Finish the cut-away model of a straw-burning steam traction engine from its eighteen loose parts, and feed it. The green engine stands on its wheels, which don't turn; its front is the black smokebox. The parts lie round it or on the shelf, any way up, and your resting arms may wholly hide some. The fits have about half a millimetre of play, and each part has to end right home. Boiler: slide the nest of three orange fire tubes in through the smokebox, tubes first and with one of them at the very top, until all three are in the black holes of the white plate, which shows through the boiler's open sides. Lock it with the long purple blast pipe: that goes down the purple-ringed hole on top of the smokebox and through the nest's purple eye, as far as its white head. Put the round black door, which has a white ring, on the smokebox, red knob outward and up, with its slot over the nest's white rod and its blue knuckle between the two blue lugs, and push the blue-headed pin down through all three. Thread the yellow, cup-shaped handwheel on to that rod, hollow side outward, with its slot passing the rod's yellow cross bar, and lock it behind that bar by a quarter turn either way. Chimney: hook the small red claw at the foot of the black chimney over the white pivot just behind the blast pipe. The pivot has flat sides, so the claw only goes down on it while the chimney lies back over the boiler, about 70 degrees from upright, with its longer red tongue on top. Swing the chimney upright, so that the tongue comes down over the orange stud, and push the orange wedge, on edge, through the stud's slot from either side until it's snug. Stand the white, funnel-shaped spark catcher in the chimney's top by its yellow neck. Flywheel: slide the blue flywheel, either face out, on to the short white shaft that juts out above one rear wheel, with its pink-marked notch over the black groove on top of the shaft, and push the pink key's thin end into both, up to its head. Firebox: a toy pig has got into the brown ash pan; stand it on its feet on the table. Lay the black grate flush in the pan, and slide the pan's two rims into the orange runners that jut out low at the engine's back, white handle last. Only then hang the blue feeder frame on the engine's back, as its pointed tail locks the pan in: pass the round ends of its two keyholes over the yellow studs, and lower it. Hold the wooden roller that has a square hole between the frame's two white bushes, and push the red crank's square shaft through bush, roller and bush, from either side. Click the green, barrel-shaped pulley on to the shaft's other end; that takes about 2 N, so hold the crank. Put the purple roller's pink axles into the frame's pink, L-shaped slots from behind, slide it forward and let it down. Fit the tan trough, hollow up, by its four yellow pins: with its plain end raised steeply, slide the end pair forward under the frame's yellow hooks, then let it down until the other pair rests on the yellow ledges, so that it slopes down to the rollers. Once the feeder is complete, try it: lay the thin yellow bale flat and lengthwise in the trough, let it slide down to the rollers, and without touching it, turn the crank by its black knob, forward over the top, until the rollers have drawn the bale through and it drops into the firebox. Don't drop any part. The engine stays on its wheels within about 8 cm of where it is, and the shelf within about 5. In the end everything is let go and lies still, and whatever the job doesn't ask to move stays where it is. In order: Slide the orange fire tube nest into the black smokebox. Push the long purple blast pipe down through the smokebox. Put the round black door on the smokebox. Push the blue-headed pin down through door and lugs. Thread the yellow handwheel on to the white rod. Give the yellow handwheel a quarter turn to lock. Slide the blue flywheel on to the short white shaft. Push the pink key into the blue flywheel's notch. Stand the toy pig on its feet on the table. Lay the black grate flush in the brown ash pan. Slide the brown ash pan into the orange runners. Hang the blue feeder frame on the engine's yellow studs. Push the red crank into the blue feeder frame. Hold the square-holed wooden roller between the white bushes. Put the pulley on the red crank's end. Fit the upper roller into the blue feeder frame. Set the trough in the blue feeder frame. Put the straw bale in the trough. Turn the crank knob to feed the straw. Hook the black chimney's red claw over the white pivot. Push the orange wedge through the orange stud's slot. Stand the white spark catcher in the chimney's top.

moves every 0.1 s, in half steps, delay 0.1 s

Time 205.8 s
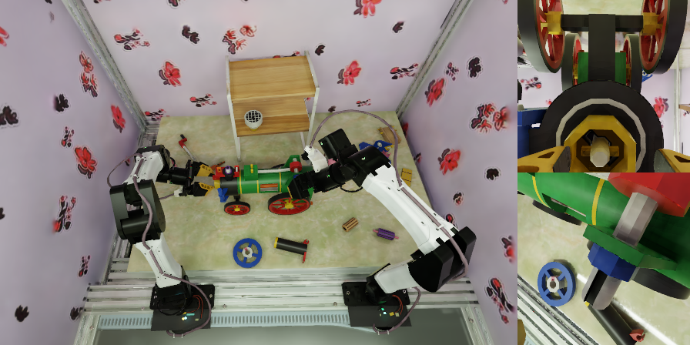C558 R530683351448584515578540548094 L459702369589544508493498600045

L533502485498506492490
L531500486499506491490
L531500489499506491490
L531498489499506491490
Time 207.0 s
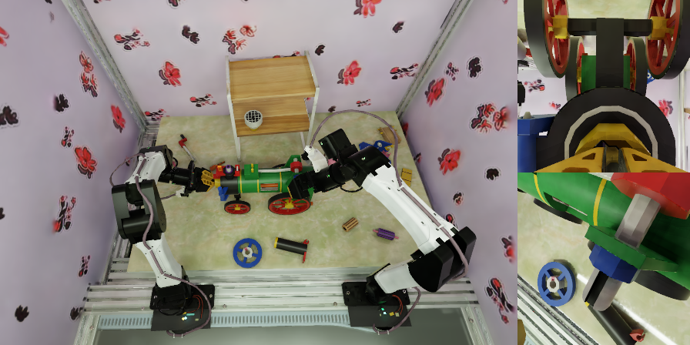C558 R530683351448584515578540548094 L461703368589545506494498600009

L522494490498502489495
L522494490498502489505
L522494490498502489500
L522494490498502489500
L522494490498502489500
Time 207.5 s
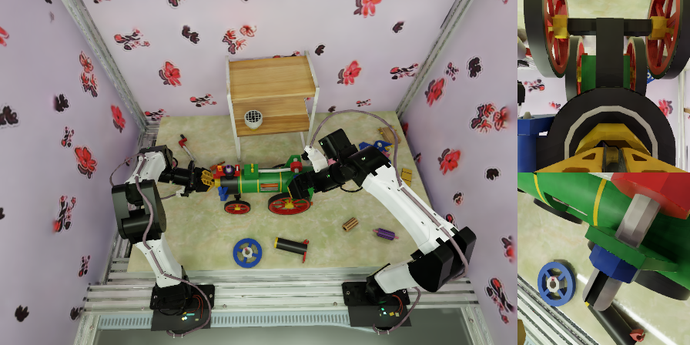C558 R530683351448584515578540548094 L461703368589545506494498600009

L522494490498502489500
L522494490498502489500
L522494490498502489500
L522494490498502489500
L520494491511502491500
L517494493525502492500
L517494493538502494500
L518494494547504498500
L518494494551506500500
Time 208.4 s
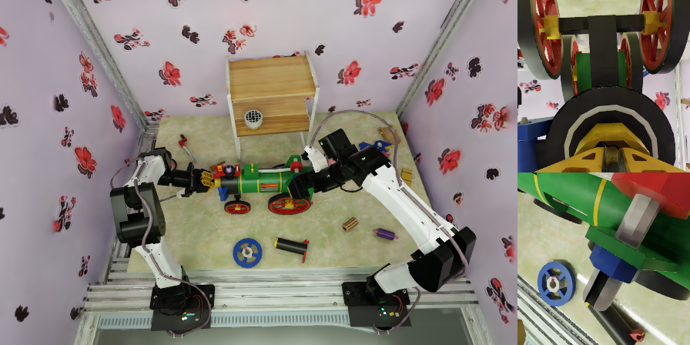C558 R530683351448584515578540548094 L461703368590542513492486599009

L517494497554506501500
L515494498554508501500
L517492497554508501500
L516492495556508500500
